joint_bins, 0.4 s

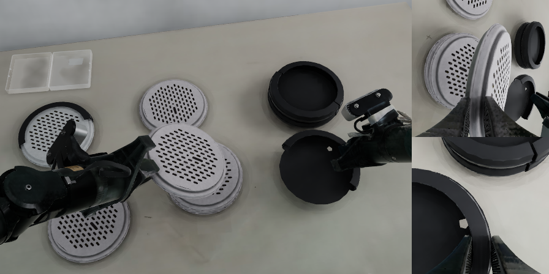R joints -22 92 -37 48 25 -82, 313 -353 71, 47 17 -87, 31 -95 -2, 19. L joints -32 88 -45 -64 16 -5, 280 22 163, 42 -58 -69, 23 -67 70, 14. Camera 7 -28 709, 50 -8 -86, -16 -99 0

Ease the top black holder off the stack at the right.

126 132 151 185 115 67 0 85 132 126 124 92 89 0
